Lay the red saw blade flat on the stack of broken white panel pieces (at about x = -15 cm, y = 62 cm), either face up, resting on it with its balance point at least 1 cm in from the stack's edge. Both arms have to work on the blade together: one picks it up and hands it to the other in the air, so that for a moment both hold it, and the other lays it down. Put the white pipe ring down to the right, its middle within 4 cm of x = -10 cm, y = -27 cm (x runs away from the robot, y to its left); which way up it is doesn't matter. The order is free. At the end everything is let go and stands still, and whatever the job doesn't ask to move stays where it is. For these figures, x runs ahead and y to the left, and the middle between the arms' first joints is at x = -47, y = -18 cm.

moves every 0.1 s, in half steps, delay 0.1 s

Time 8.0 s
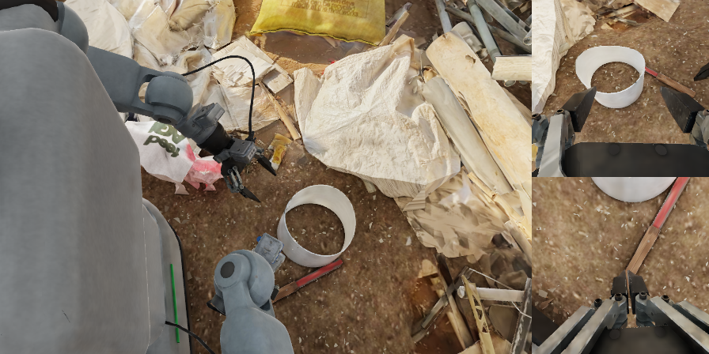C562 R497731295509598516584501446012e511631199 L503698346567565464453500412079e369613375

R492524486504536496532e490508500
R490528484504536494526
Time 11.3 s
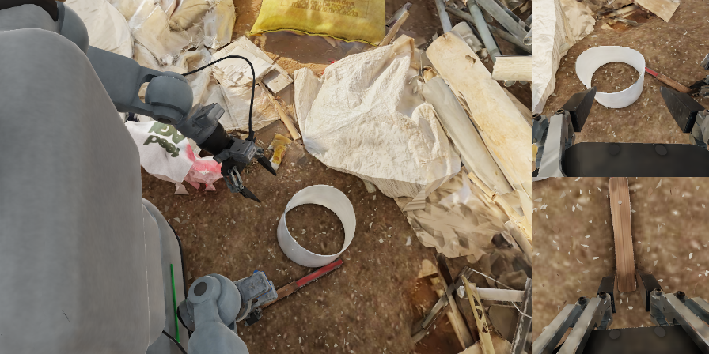C562 R495752288524596512543500410025e495643198 L503698346567565464453500412079e369613375

R498500500500500500478
R498500500500500500478
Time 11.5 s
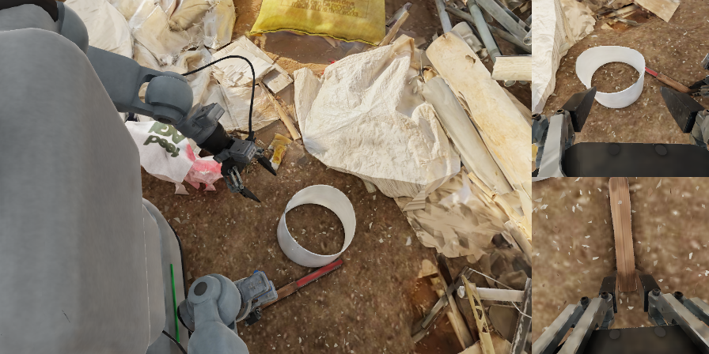C562 R495752288524596512543500410023e495643198 L503698346567565464453500412079e369613375

R498500500500500500478
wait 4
R506470496500502500490 L498498500502510500477
R510442492500504500490 L496494500502520502477
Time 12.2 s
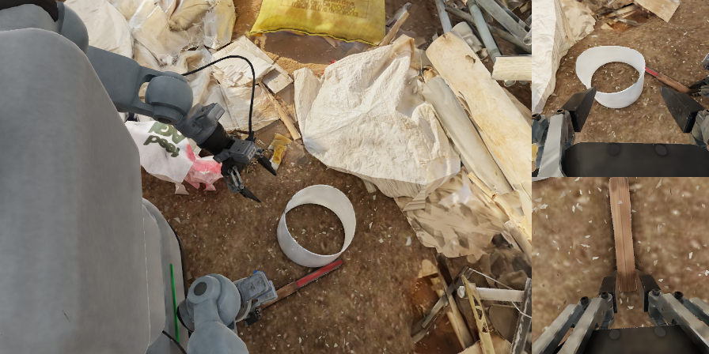C562 R495752288524596511543500410023e495643198 L502698346566565464452500412076e370613376

R512448498 L500496506502514502483
R512444506502502500490 L498496506502514500495
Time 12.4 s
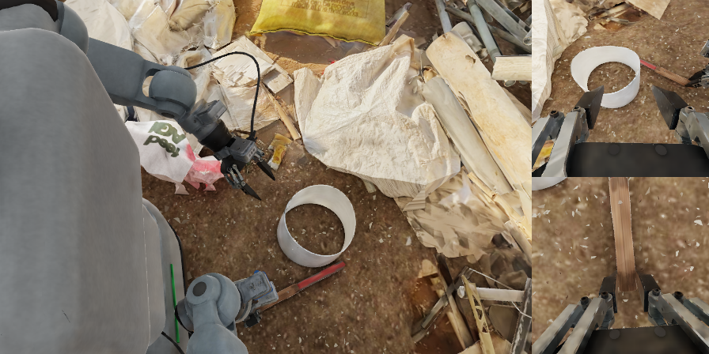C562 R495746287525596511542499409023e496641196 L502698346563566460446500416059e372611380

R510434502 L494496500502522502500
R516422506502502498490e500490480 L496496506502524502500
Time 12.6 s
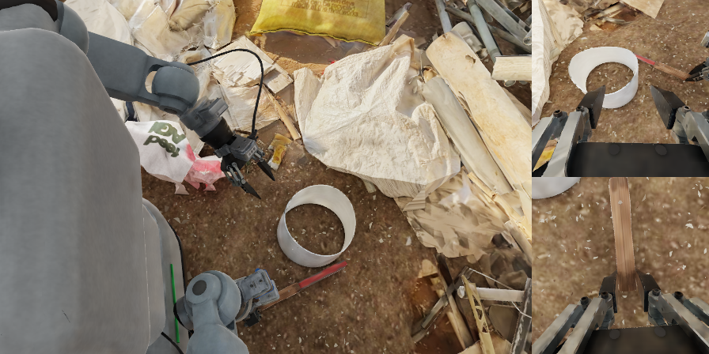C562 R496739286524597510541499409023e496640194 L501697345559567455439500421056e374610384

R514422508e498492482 L498494508502522502500
R510422508 L494498506504522502500
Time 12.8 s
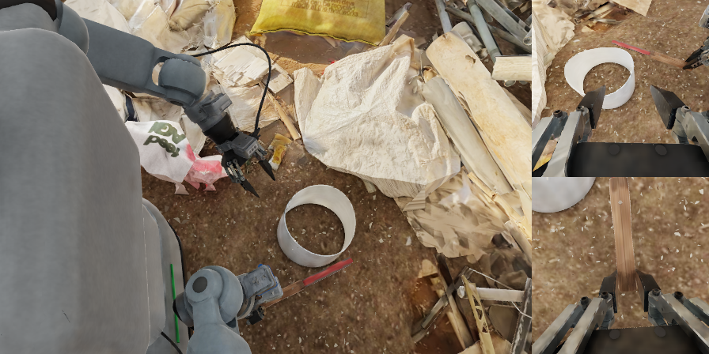C562 R498732287525596510540499408023e497639193 L501697346555567450433499426056e377609388

R510420510 L496494506504524500500
R512442510 L498498504502516500500
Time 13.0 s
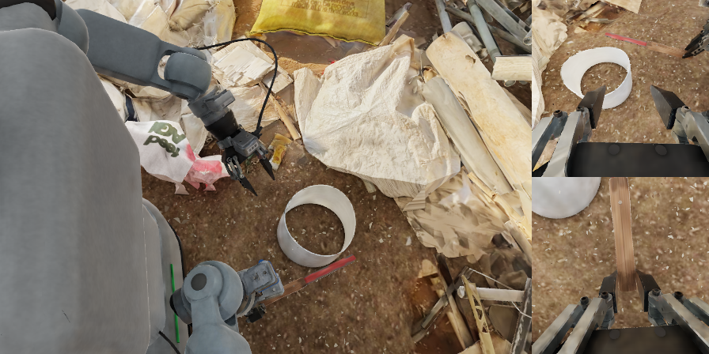C562 R498727287525596510540499408023e497638192 L501696346551568447428500430056e380608391

R512444518502488500490 L496498504502518502500
R514438520500476500490 L490496500502528504500
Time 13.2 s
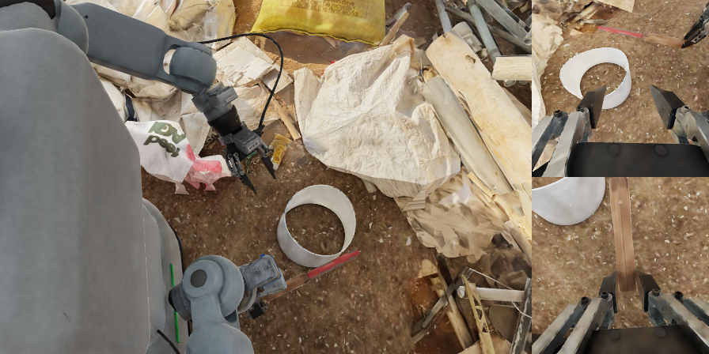C562 R498721288524596510542499409023e499637192 L500695346548568445424501435056e382606394

R520442522504480498490 L498496506504522502500
R518464522502474498490 L496496506504524502500
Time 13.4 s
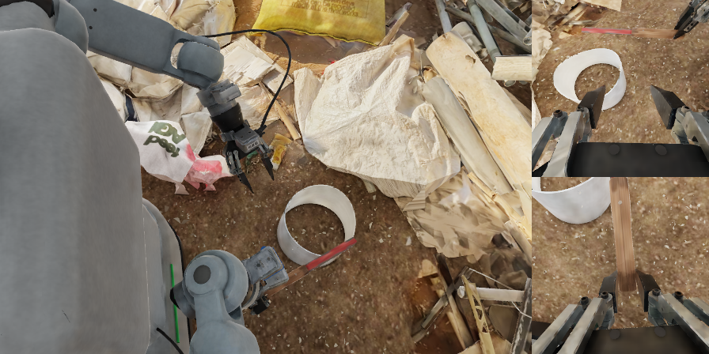C562 R499715290523597512549500413023e502636192 L500695347542569441418500442056e386605398

R514480524500464498490 L488496500504532502500
R516486530502460498490 L496494508504530500500
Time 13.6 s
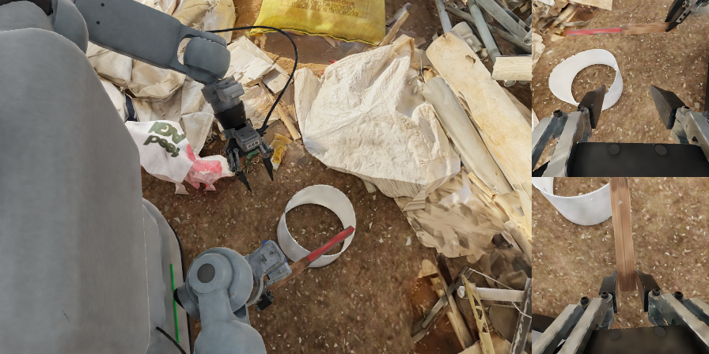C562 R501713292522596515557500418023e504633192 L499694346535570438413500451056e390604401

R512492530502460500490e564452517 L496496504504524502500
R514496524500460498490e572442523 L498500502502512502500
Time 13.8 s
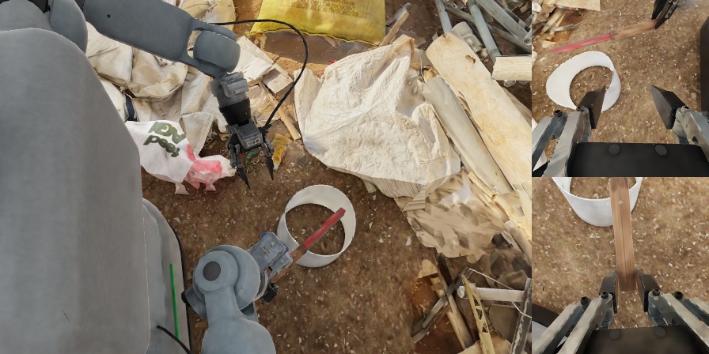C562 R501711295519596519569501427023e509630193 L498693347528571436408500460056e395602404

R520494524498460496490
R516494524498460498490 L496504500
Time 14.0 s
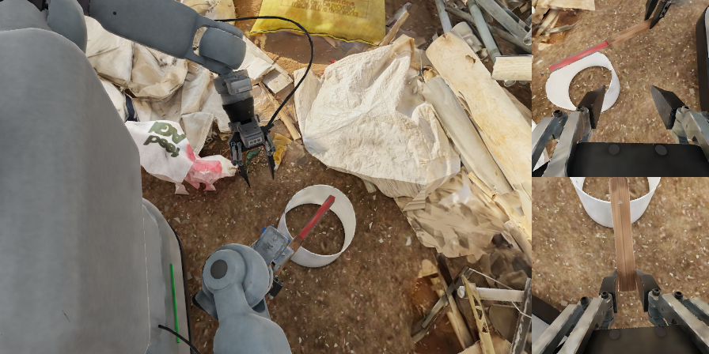C562 R502711298516596522578501438023e515625195 L499693347526572436407500463056e397602405

R516494526500460498490
R516496526500460498490e560436533
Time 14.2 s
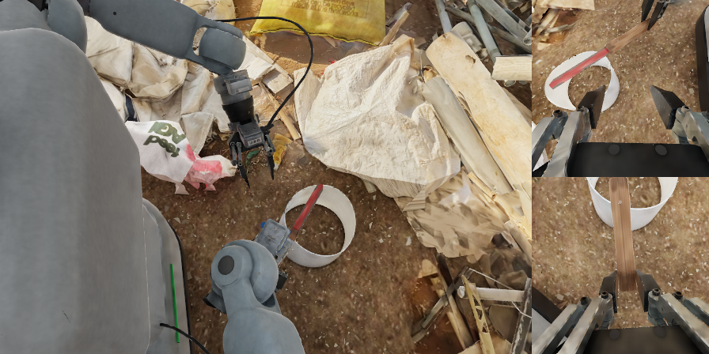C562 R504710301513596524588500453023e521620198 L498693347526572435407500463056e397602405

R514496526500460500490e571418547
R524494524498460496490
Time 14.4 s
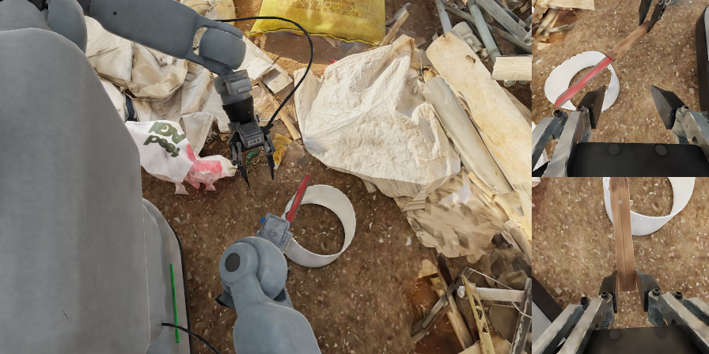C562 R503710303509596526593502463023e525615201 L498693347526572435407500463056e397602405

R522498520498460496490
R518498524498460498490e555406565
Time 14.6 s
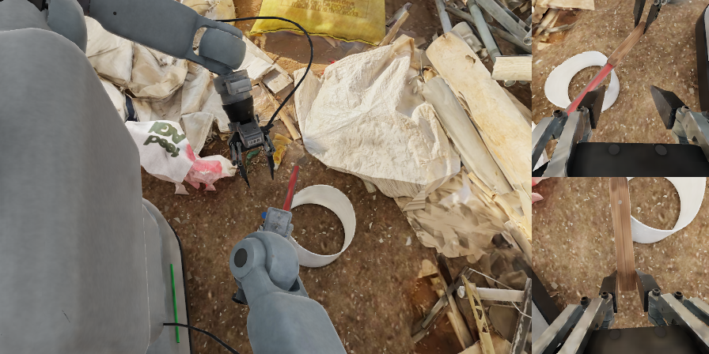C562 R505709307505596528598501481023e533605207 L498693347526572435407500463056e397602405

R520498520498460498490e547408567
R526494522500460496490
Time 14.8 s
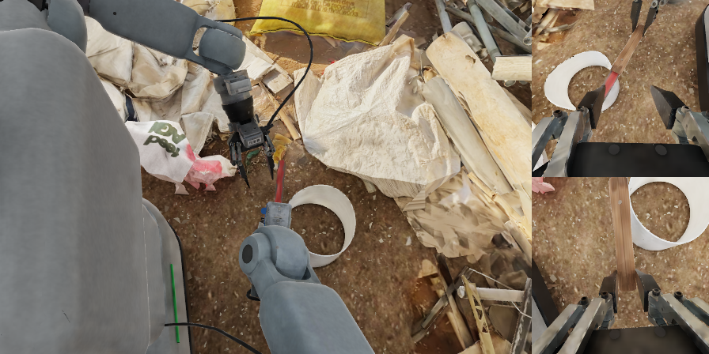C562 R505709309501596528600501491023e536599212 L498693347526572435407500463056e397602405

R522498518498464496490
R516498512498478498490e519442552
